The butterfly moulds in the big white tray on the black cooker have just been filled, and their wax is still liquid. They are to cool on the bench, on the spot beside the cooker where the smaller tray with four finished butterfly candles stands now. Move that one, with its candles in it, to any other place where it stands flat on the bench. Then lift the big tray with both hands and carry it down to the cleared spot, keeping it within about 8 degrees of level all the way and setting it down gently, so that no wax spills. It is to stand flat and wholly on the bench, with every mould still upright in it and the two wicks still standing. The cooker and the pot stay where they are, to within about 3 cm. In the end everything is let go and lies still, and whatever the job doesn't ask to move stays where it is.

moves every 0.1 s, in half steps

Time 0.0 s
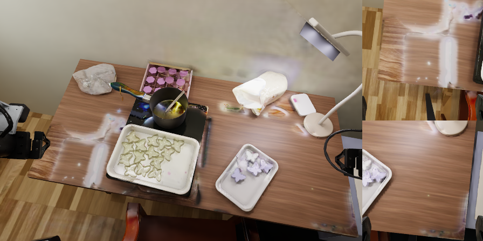C561 R620654303507589545600496494098 L397657314502588547600500495099

R489512494501506504495
R480526490502510510495
R463544481505520515487
R448550476508524521489
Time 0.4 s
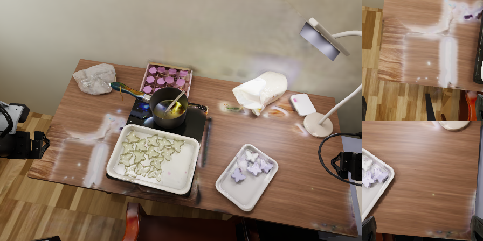C561 R616660302505589545599500489086 L397657314502588547600500495099

R452540475506524519495
R454542475507528523489
R452550477507532523489
R456550476504530522494
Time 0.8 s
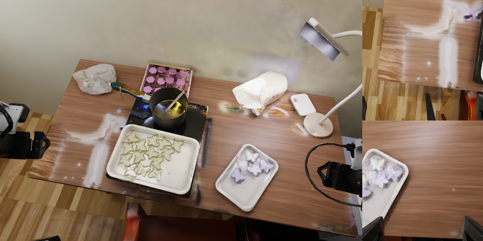C561 R608669297500588548597511479073 L397657314502588547600500495099

R456550476505532524488
R456554476505534524488
R460550475504532522495
R461550477505536524489
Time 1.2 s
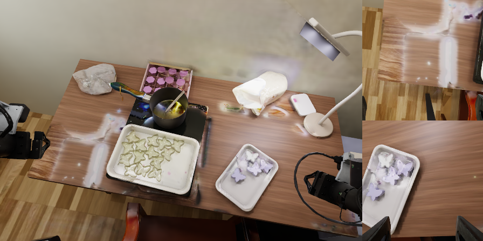C561 R600678294496586551592522469059 L397657314502588547600500495099

R459554478507538523489
R465550479504536522494
R467552478502538522489
R464554483505538524489
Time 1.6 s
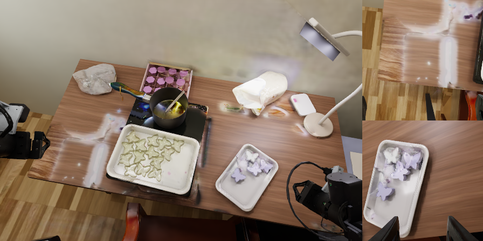C561 R592686290493583555585534459043 L397657314502588547600500495099

R468554482504536522494
R472560493504536520491
R475564505506536517491
R475572507505534515500
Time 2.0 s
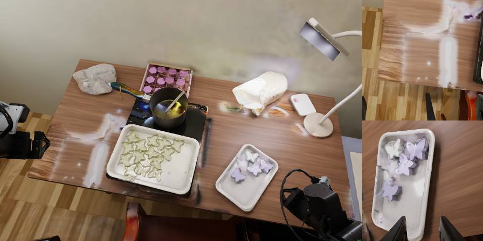C561 R585697289490581558575545451032 L397657314502588547600500495099

R487570515502528510500
R496562521499522506500
R500550522498516502500
R502542518500512500500
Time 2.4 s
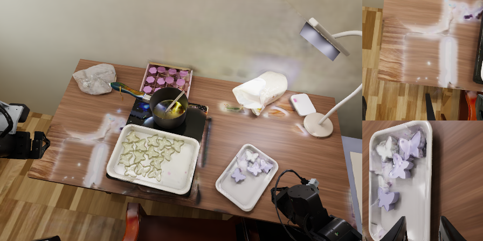C561 R582706293491580559568548445032 L397657314502588547600500495099

R503534516500510500500
R506524509500508498500
R506518509
R506516511
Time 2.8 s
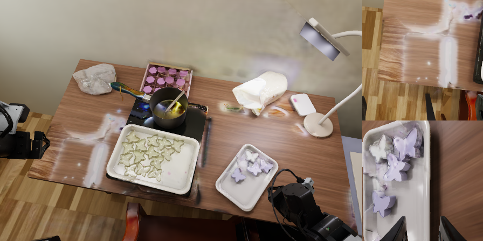C561 R581710294491581559567548443032 L397657314502588547600500495099

R507516513
R508518511
R508518511
R506518509
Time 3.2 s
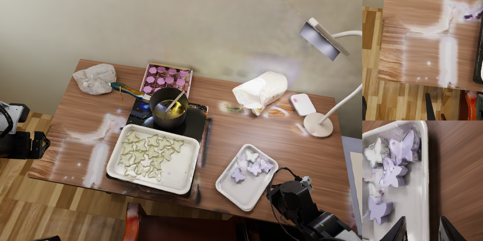C561 R581713296493581558566548442032 L397657314502588547600500495099

R505510505
R504508501
R504504499
R504504499
R504504499
R504504499
R504504499
R504504499
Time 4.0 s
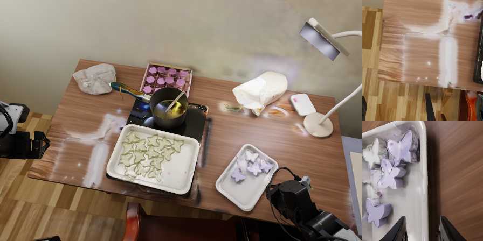C561 R581714297493581558566547441032 L397657314502588547600500495099

R504502501
hold
hold
hold
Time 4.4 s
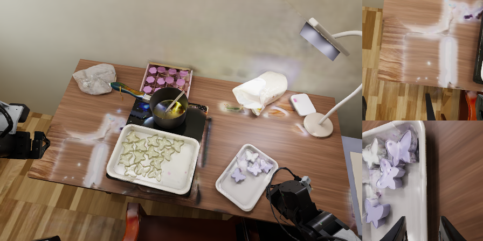C561 R582714297494581558566547441032 L397657314502588547600500495099

hold
R499512506
R494524511
R497534515500500498493
R499534515498500498493
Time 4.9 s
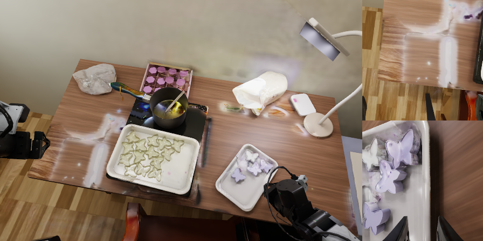C561 R580717299493580559566548442027 L397657314502588547600500495099

R502522508
R499518506
R498516509
R498520509
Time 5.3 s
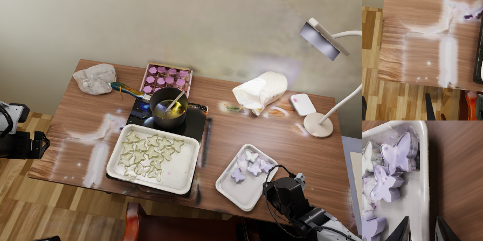C561 R581720302494580560566548442025 L397657314502588547600500495099

R497516505
R495514503498498500494
R493514506498498500494
R495518507
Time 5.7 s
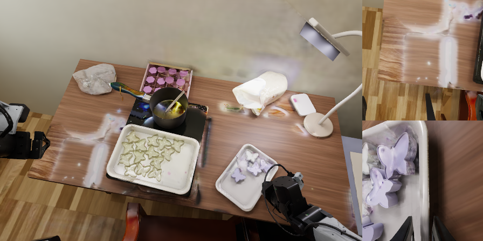C561 R581722303495580560566548442020 L397657314502588547600500495099

R497516505
R496510501
R496506499
R496504499
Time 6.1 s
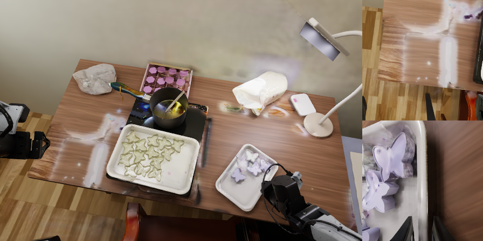C561 R581724304495580559566547442020 L397657314502588547600500495099

R495504497
R495504497
R495502497
R495502497
R496502499
R495502497
R495502497
R495502497
R495502497
R495502497
R495502497
R496502499
R496502499
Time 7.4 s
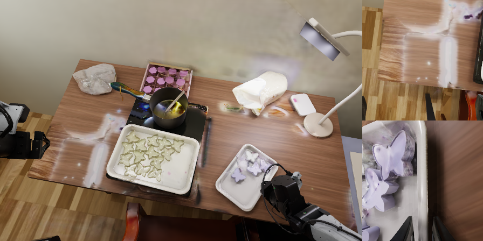C561 R580724304495581559566547442020 L397657314502588547600500495099

hold
hold
hold
R498502500498500502480
R500500500500500502480
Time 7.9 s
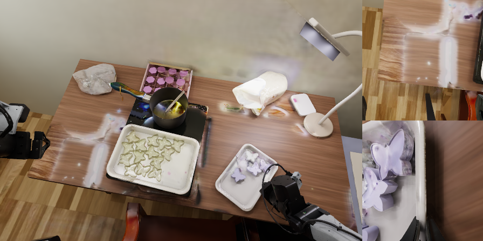C561 R580724303494581559566547442008 L397657314502588547600500495099

R498500500500500502492
R500500500500500502492
R500500500500500500492
R500484500
R500468500502500502492
R499442504505500503492
R496420511507500505492
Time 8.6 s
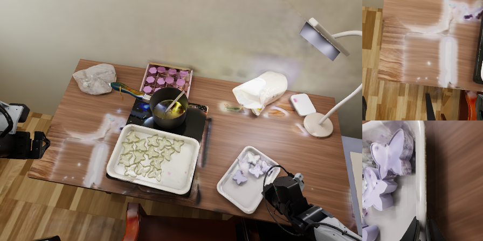C561 R582723300496583555567543440009 L397657314502588547600500495099

R490412520512500508492
R486406531518500511492
R483416538520502510492
R485432536518502509492
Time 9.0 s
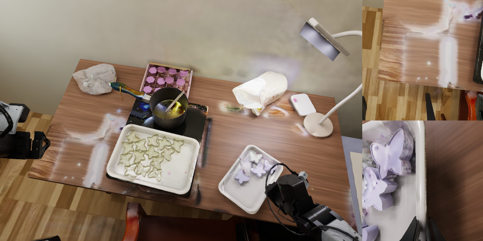C561 R582716300495583556567544441009 L397657314502588547600500495099

R488448529516502507492
R489452527516502507492
R489452527516502507492
R491452526514502507492
R489452527514502507492
R489452527516502507492
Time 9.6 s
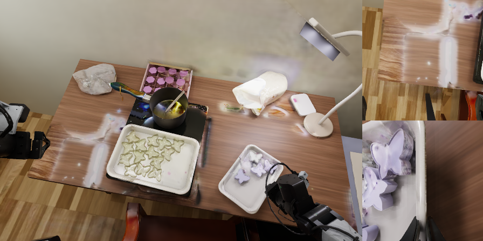C561 R582716300495583555567544440009 L397657314502588547600500495099

R490452529516502507492
R490452529516502507492
R490452529516502507492
R490452529516502507492
R490452529516502507492
R491456524514502507492
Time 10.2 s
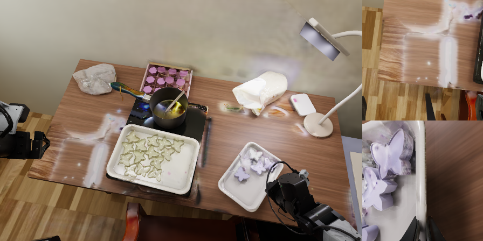C561 R581713302494581558567547442009 L397657314502588547600500495099

R493470518509502504492
R498486509
R499494506
R499496506
R499494506
R499494504
R499494504
R499496504
R499496504
R499496504
R499496504
R519496504502498502492
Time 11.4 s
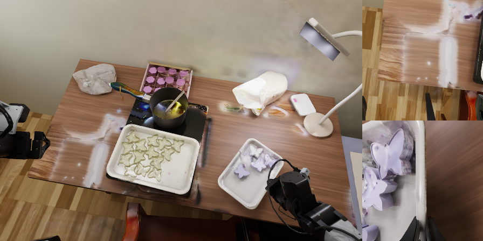C561 R581711303493580560566549443009 L397657314502588547600500495099

R538496505500494500492
R559496500500486500492
R566504493498478500492
R564514485494470499492
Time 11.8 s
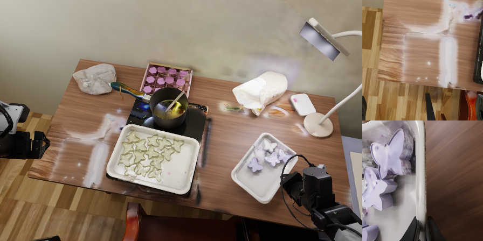C561 R594707306495577563564551443009 L397657314502588547600500495099

R559524478492464500492
R554528475490460502492
R551522477493458506492
R525518483495460505492
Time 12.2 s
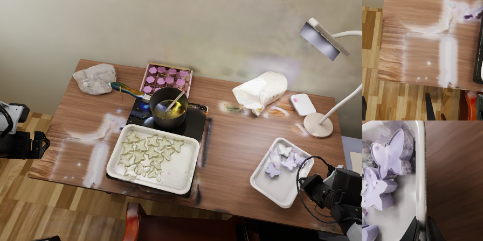C561 R610710303492581558568547444009 L397657314502588547600500495099

R523504493500458508492
R533492501504458509492
R550494504506460509492
R527494503508464509492
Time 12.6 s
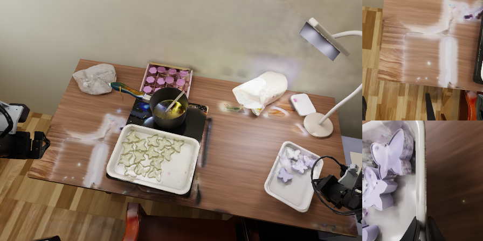C561 R622711303486583554574545450009 L397657314502588547600500495099

R525494503510462510492
R535494501509464513492
R552494504509464513492
R530494506512468510492
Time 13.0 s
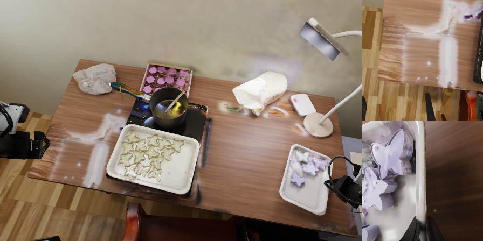C561 R633711302479584550578545456009 L397657314502588547600500495099

R529492510514466509492
R534492507513468514492
R553494508513468514492
R534494507515474511492
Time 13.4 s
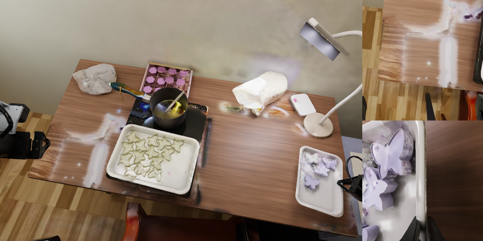C561 R645711302473584548582546465009 L397657314502588547600500495099

R531502510515474511492
R534512507513474516492
R524514509513478516492
R515530505513482514492
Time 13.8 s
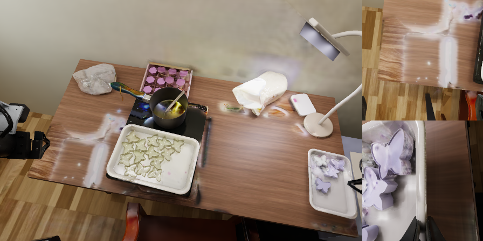C561 R655714302469583546585546473009 L397657314502588547600500495099

R501534506511484516492
R493536507510488518492
R487538505508492519492
R481530506509496516492
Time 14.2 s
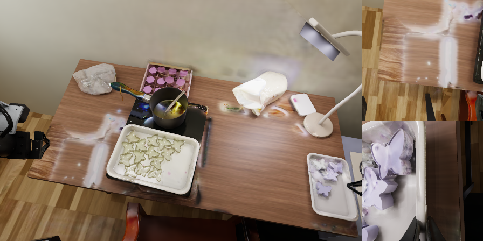C561 R657720302465583543586547478009 L397657314502588547600500495099

R479528508509496516492
R476522505508498519492
R472522502506500521492
R472520502506500521492
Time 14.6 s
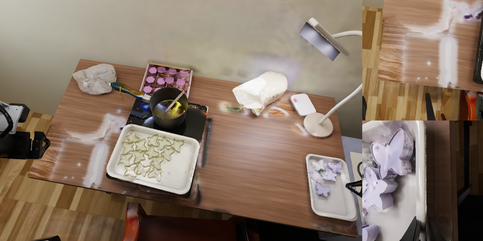C561 R658723303465583544586547479009 L397657314502588547600500495099

R470520502506500519492
R469524500506500519492
R469528498504500520492
R466530493500500522492
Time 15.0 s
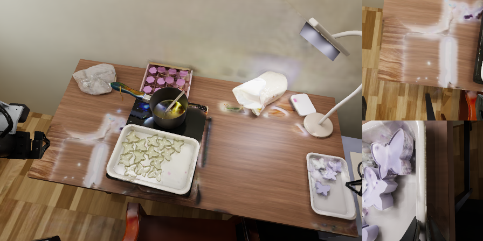C561 R659724304465582546586548481009 L397657314502588547600500495099

R463528491499500523492
R465526489498500521492
R465524489498500519492
R465524489498500519492
R465524489496500519492
R465524489496500519492
R465524489496500519492
R465524489496500519492
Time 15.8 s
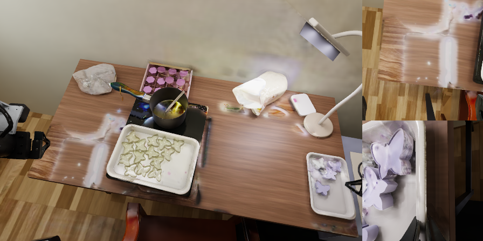C561 R659724305464581547585549482009 L397657314502588547600500495099

R465524489496500519492
R471524488495502517492
R474522485495500513492
R478520484494500509492
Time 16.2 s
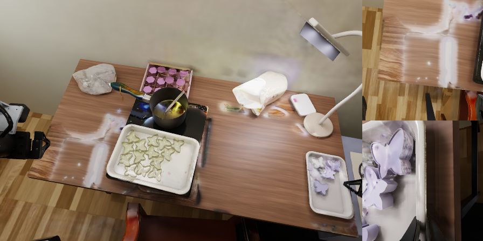C561 R658725305461578549583552482009 L397657314502588547600500495099

R480520484493500507492
R480520484491500508492
R480520484491500508492
R481520486493500507492
R490506492496500503507
R502494500500500498500
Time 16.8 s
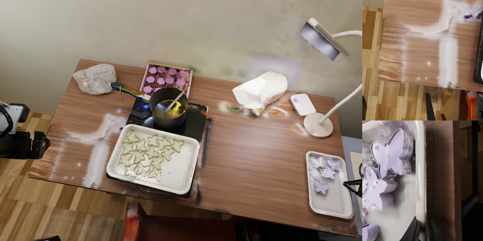C561 R658725305461578549583553482009 L397657314502588547600500495099

R504490501501500496514
R507488503
R507488503501500496513
R507488503501500496505
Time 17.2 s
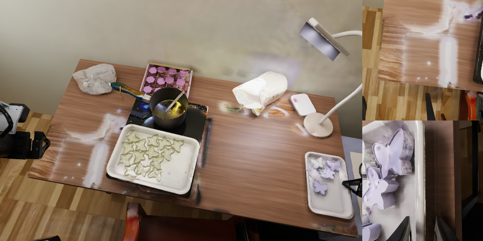C561 R658725305461578549583553482025 L397657314502588547600500495099

R505488503
R507488503
R507488503
R507488503
R513466503503500493500 L505504497502508502500
R521444504503500493500 L511508496503514504500
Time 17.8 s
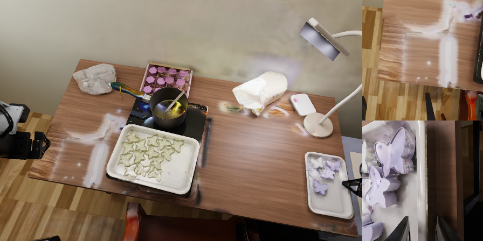C561 R657723305460578548582554481026 L397658314502589546600500495099

R518418509506500489500 L516512491506524507493
R511400514509498484500 L522510487510532508493
R502398512509500484500 L526508487510536508500
R476422513507500486500 L528506488510538508494
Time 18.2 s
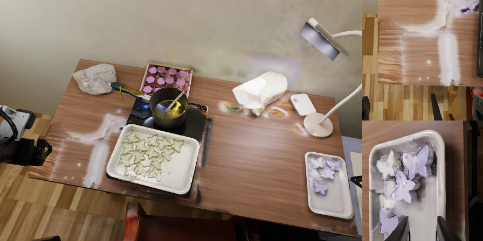C561 R658711306463578550584551483026 L399660312504588548599504484091

R443448512504500491500 L531508490510538508494
R416466509 L531510490510540508500
R429484502 L525506491509532504500
R431486500496506501500 L525506493509532504494
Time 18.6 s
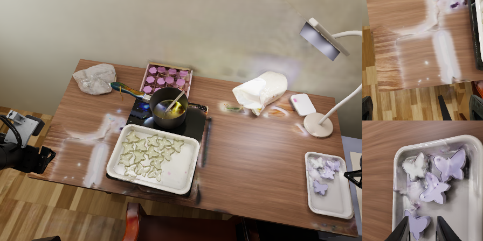C561 R647705308465578551586549485026 L401663311508586550595508470086

R424488499496506501500 L527508492509534506494
R410484500496506501500 L531510490509538506500
R433484499496506501500 L525506491507532505500
R432488498496506503500 L525504493509532506494
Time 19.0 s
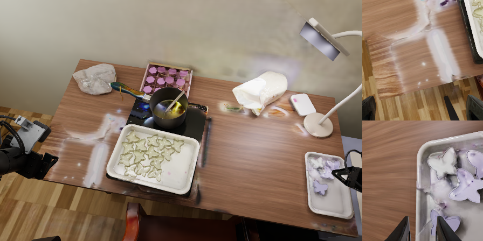C561 R635702308465578551586548484026 L404665310512585551590512458081

R428492498496506501500 L527508492509534506494
R412488498496506501500 L530510488509536506500
R434488497496508501500 L527506490509532504500
R436490497495508503500 L527506492509532504494
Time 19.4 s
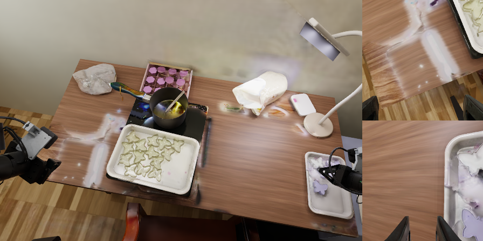C561 R623699309465578552586548485026 L407667308516584552583516447075

R430496498492508502500 L527508492509534506494
R416494497494508501500 L531510490509538506500
R438494496496510501500 L525506491509532504500
R442494496494512501500 L527506492511532504493
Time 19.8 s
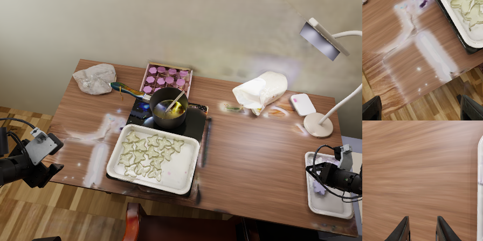C561 R611697310465578551586549485026 L409669307520583552575521437070

R436496497494512501500 L529508492511534506493
R422494496494510499500 L532510487509538506500
R444496495494510499500 L527506490509532504500
R446498497494512499505 L525506493509532504494
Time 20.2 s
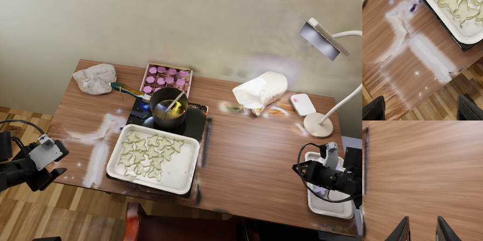C561 R598695310464579550586549484027 L412671306524582551565525429064

R441498500496514499505 L527508490511534504494
R427494501498512498500 L531510490511536506500
R449496498496514499500 L527506490509532504500
R451498500495514497500 L527504490509532504494
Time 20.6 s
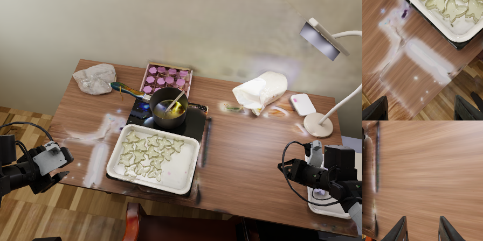C561 R586694310464579549585549484030 L415673305528582550555529422059

R445492503497514496500 L529508490509534504494
R430484508502512498500 L532510487511538506500
R452482514504514497500 L527506490511532504500
R451476520504516497500 L527506490511532504494
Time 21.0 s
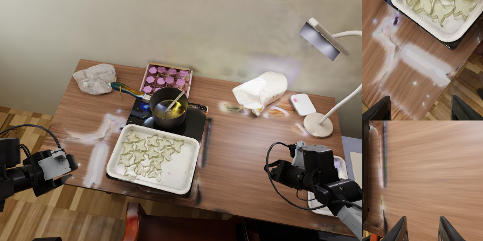C561 R574693309464581547586548482030 L417675303532581549543533416053

R443472522504514497500 L527508490509534504494
R427470521506512499500 L530512488509536504500
R447474519506514499500 L527508490509530502500
R447474519506514499500 L527508490511532502494
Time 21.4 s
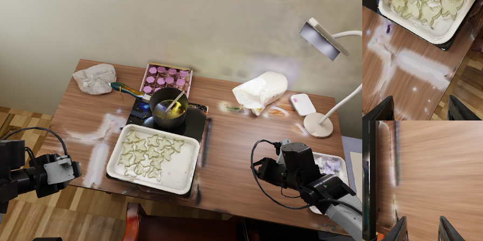C561 R563691310465582546586548481030 L420677302536581546531536412048

R439470523506514499500 L529510490511534504494
R425468521506512499500 L532514487511538504500
R447474519506512499500 L529508490509530502500
R446476517506514499500 L529510492509530502494
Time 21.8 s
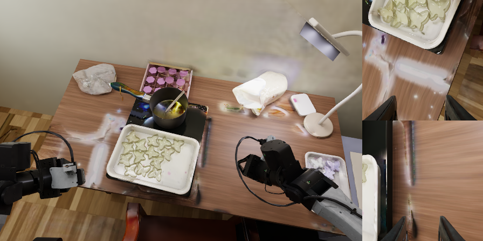C561 R551689311466582547586548480030 L423680301539581544517540410043

R440474516506512499500 L531514492511532504494
R424472516506510499500 L534520489509536504500
R446478513504512499500 L529514490509530502500
R445486519506512499500 L531518494509530502494
